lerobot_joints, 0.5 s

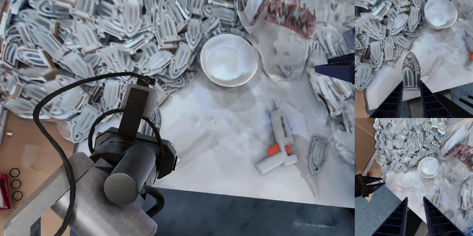R joints -46 -32 16 -118 -64 100 -63, 375 -39 297, 23 53 -82, 55 -76 -34, 31. L joints 13 45 -19 -138 23 67 57, 276 194 119, 49 -23 -84, -17 -97 17, 32. Camera 144 235 832, 23 -12 -97, 8 -99 14
{"right_j1.pos": -46.3, "right_j2.pos": -32.2, "right_j3.pos": 15.6, "right_j4.pos": -118.1, "right_j5.pos": -64.2, "right_j6.pos": 100.0, "right_j7.pos": -62.6, "right_grip.pos": 30, "left_j1.pos": 12.5, "left_j2.pos": 44.5, "left_j3.pos": -18.6, "left_j4.pos": -138.3, "left_j5.pos": 23.4, "left_j6.pos": 66.8, "left_j7.pos": 56.6, "left_grip.pos": 31}

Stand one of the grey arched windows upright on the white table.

{"right_j1.pos": -52.2, "right_j2.pos": -31.3, "right_j3.pos": 25.5, "right_j4.pos": -104.8, "right_j5.pos": -71.9, "right_j6.pos": 93.1, "right_j7.pos": -67.5, "right_grip.pos": 29, "left_j1.pos": 15.7, "left_j2.pos": 47.3, "left_j3.pos": -21.4, "left_j4.pos": -137.3, "left_j5.pos": 21.1, "left_j6.pos": 52.0, "left_j7.pos": 65.0, "left_grip.pos": 20}
